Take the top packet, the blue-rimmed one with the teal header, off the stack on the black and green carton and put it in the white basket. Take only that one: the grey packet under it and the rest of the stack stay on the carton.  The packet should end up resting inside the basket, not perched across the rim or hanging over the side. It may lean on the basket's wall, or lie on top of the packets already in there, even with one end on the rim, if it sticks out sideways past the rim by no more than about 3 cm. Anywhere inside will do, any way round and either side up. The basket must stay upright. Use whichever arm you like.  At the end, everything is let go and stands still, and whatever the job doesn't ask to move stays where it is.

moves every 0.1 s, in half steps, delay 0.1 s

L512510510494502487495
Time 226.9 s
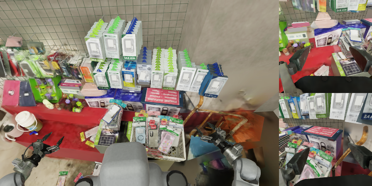C552 R597707352456521587589501545089e596704202 L372711337527523593595505471088e390717192

L525520521487506472495
L529528529485508468492e464448515
L525528528485506468495e465436513
L524534525482506469492
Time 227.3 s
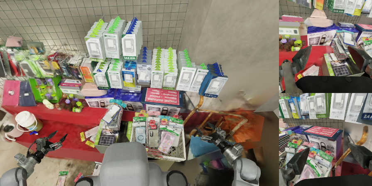C552 R597707352456521587589501545089e596704202 L377714341536524590593485467082e385712194

L527532525482506469494
L526528526482506469492e464444526
L526528526485506468495e461432530
L524534525482506469492
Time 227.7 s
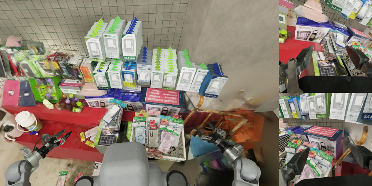C552 R597707352456521587589501545089e596704202 L384719348547524585584457465072e377703200

L525532524482506469494
L526528526484506470492
L526530526485506468495e461472544
L526530526483508467493e461474549
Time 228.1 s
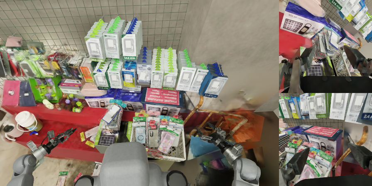C552 R597707352456521587589501545089e596704202 L390723353557521580569435468064e370698208

L525532524482508469495
L526528526485506468492
L526530526485506468494
L527532525482506469492
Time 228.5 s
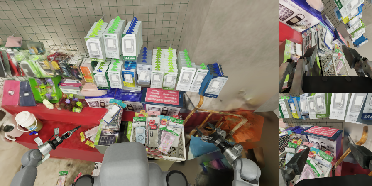C552 R597707352456521587589501545089e596704202 L395727358564516575553420472057e363695217

L527530525482506469494
L526530526484508470492
L526530526485508468494
L512520515490504482500
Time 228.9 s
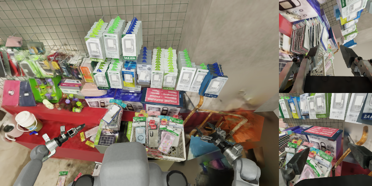C552 R597707352456521587589501545089e596704202 L401732363571508570531407480048e357696227

L512520510491502485495e489512524
L515516514490502479495e487514530
L521518516489506481500
L508510510495502489500
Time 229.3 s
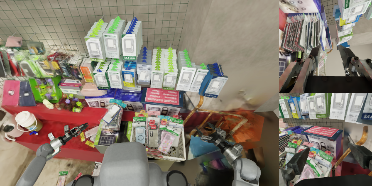C552 R597707352456521587589501545089e596704202 L404736367574502567515402487041e354697235

L506508509496502492495
L507510507495502489500
L509508508495502489500
L506510506496502492500
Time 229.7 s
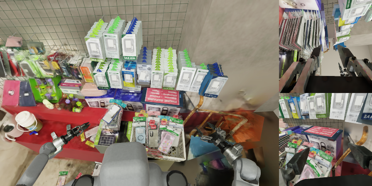C552 R597707352456521587589501545089e596704202 L406736368575500566509401489037e353698239

L507508507496502492500
L507508507496502492500
L506508506496502492500
L504506505497500493500
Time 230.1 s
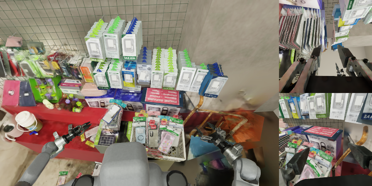C552 R597707352456521587589501545089e596704202 L407738370576497565504400492037e352698242

L502504501
hold
hold
hold
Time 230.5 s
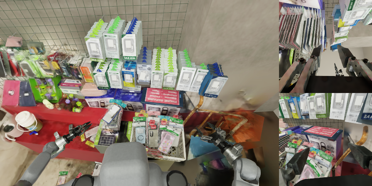C552 R597707352456521587589501545089e596704202 L407738370575497566502400493037e351698245

L520518513500504500500
L543536526500508500500
L546538525499510502500
L538524525499508502500
L535510527500506500500
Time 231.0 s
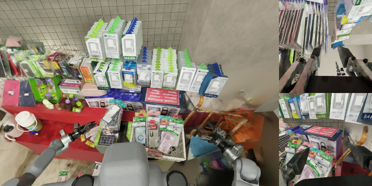C552 R597707352456521587589501545089e596704202 L415743375579497561502400492037e350699254

L537506524500506500500
L528508519499506502500
L523504515
L517500514
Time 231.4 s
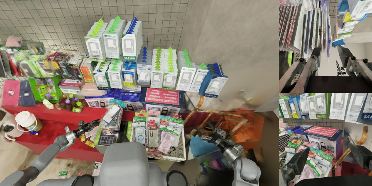C552 R597707352456521587589501545089e596704202 L422745379581497558501400493037e349700261

L516498513
L515498510e498492521
L512498508e500492519
L511498505500502500500
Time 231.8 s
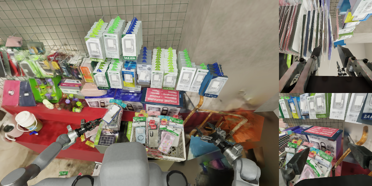C552 R597707352456521587589501545089e596704202 L424745381581497558502400493037e349700264

L510496507
L510498507
L508500505
L505500503500502500463
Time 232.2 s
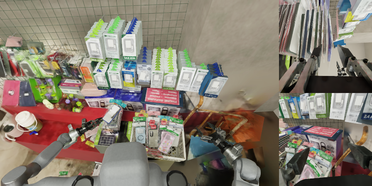C552 R597707352456521587589501545089e596704202 L426744382582497558501400493037e349699266

L503500502500502500463
L500500500500500500474
L500500500500500500487
L500500500500500500487
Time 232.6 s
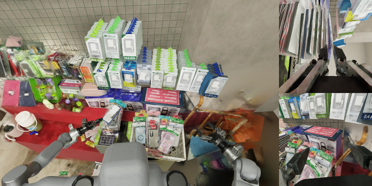C552 R597707352456521587589501545089e596704202 L427744382582497557501400493013e349699267

L500500500502500501487
hold
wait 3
L500480500
L500460500
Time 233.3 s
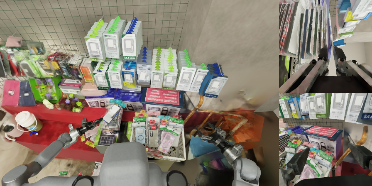C552 R597707352456521587589501545089e596704202 L427744382582497557502400492013e349699266

L504430493
L510414485
L509438489
L506472494
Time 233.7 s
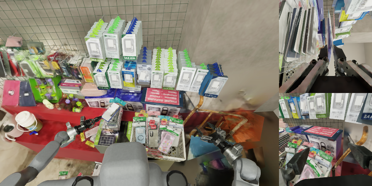C552 R597707352456521587589501545089e596704202 L427733381582497557502400493014e349699259

L501498498
hold
hold
L529492493503508507490
L558486485505514515490
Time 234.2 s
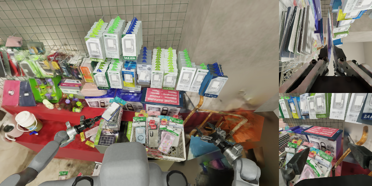C552 R597707352456521587589501545089e596704202 L428731380582498557502400492014e349699258

L576476483506518516490
L548480489504512508490
L547484487503512509490
L558486485506516516490
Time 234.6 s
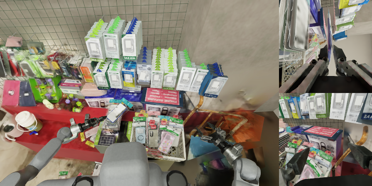C552 R597707352456521587589501545089e596704202 L440729378587505548512401489014e349698261

L574476482509520515490
L571478482509520515490
L573482481509520515490
L566482483510518514490
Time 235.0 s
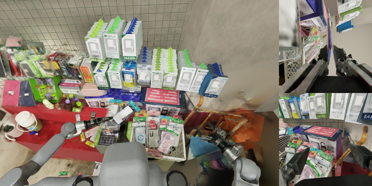C552 R597707352456521587589501545089e596704202 L453726374592512537520404482014e349697267

L566484483509520515490
L569486483511522517490
L563484484510520514490
L562488486510520514490
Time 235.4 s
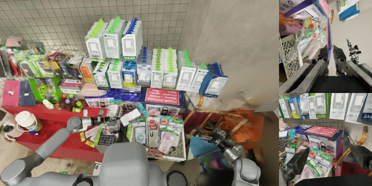C552 R597707352456521587589501545089e596704202 L466724371595520525527408472014e350693276

L568488485513522513490
L554490487510518511490e516458551
L553492489511518512490e523450553
L561494487515522514490
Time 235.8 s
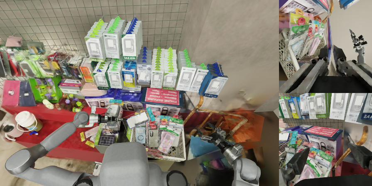C552 R597707352456521587589501545089e596704202 L480723367595529512531414460014e354687289

L551492488511518509490
L550494490511518509490
L560498489516524513490e544442565
L545494489512518508490e540440548
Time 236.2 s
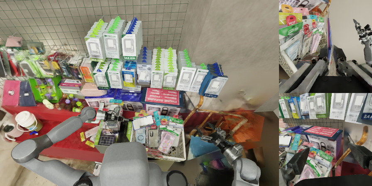C552 R597707352456521587589501545089e596704202 L493722363593536500530421447014e360679300

L540500493511518509490
L554506490516524513490
L569504483518530512490
L561506487518530509490e576440559
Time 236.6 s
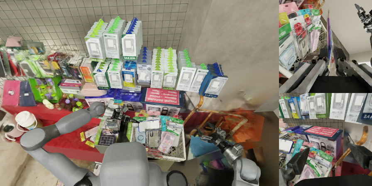C552 R597707352456521587589501545089e596704202 L501723360590543490527428436014e369670311

L557512490518530509490e584436555
L549518491519530510490
L544520495519530508490
L544520495518530505490e581464541
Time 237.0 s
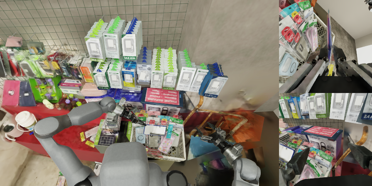C552 R597707352456521587589501545089e596704202 L513728356582552475513440421014e386660323

L538528494519530503490e581460534
L528542494522528507490
L520556494520522506490
L520564487521520504490
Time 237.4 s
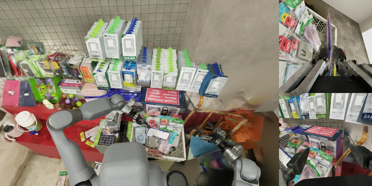C552 R597707352456521587589501545089e596704202 L519734355575558467499452413014e398656329

L513548487513514502490
L509548487511510502490
L505564489513508502490e512516515
L507564483511508502490
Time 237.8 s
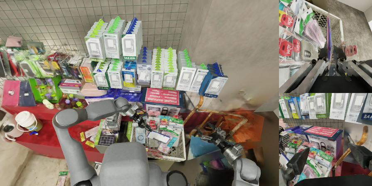C552 R597707352456521587589501545089e596704202 L521746353570563468491463408014e402658333

L495564482506506502490
L488566485504504501490
L488548490
L482534491e478530505
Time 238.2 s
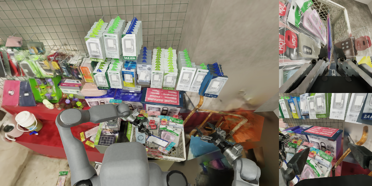C552 R597707352456521587589501545089e596704202 L520759350568565468487467406014e403662336

L476534496e471532500
L474538495
L484526499
L484524502
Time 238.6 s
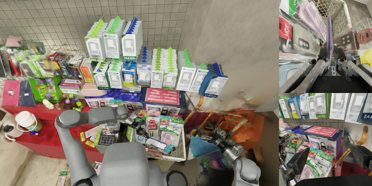C552 R597707352456521587589501545089e596704202 L517764348569564467486466407014e399667336

L482526502
L479526503
L482522505
L487520506
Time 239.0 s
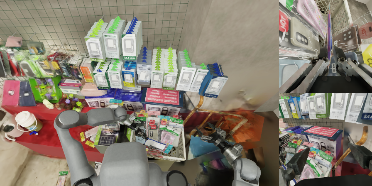C552 R597707352456521587589501545089e596704202 L514767346569564466486466407014e398668336

L487518506
L487518506
L487518506
L487518506
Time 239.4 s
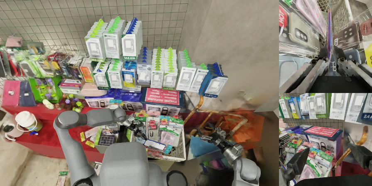C552 R597707352456521587589501545089e596704202 L513769346569564467486466407014e397669336

L488514507
L493512507502498504524
L495508508503498502524
L497504505502500501520
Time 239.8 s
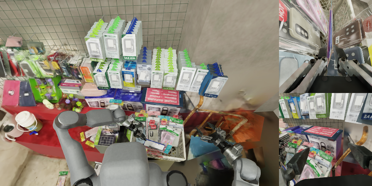C552 R597707352456521587589501545089e596704202 L512771347568566468487467406030e397670336

L499500502500500500507
hold
hold
hold
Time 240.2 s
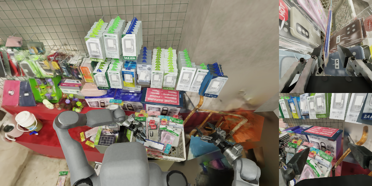C552 R597707352456521587589501545089e596704202 L511771347568566468487467406036e396669335

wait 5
L479474510
L458448520
L453418524
L459404516
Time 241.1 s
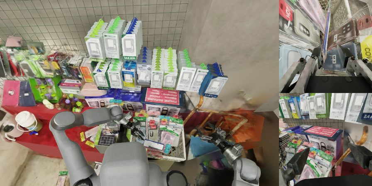C552 R597707352456521587589501545089e596704202 L505762349568565467487466407036e392665331

L465390510
L467386507
L482432505e475484469
L497478505e485504490
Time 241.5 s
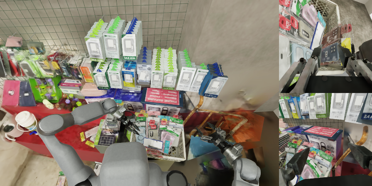C552 R597707352456521587589501545089e596704202 L498742351568566468487467406036e387657323

hold
hold
hold
hold
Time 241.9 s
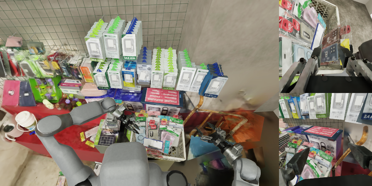C552 R597707352456521587589501545089e596704202 L498742351568565468487467407036e386658322

hold
hold
hold
hold
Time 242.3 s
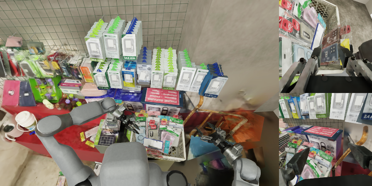C552 R597707352456521587589501545089e596704202 L498742351568566468487467406036e386658322

hold
hold
hold
hold
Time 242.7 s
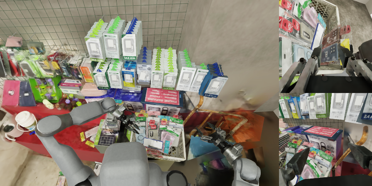C552 R597707352456521587589501545089e596704202 L498742351568566468487467406036e386658322

hold
hold
hold
hold
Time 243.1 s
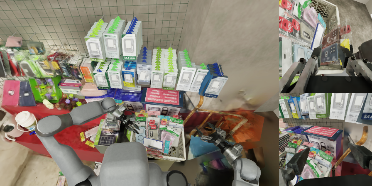C552 R597707352456521587589501545089e596704202 L498742351568566468487467406036e386658322

done
